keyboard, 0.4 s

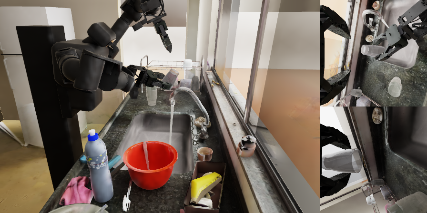R 59 327 1143, 82 29 50, -40 -33 85, 63. L 56 176 1151, 39 92 3, -11 1 99, 89. Camera 662, 0 38 92, 100 0 0

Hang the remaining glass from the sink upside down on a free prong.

R> d19 r14 w18 k6 q8 l9 x30 L> f2 w2 j1
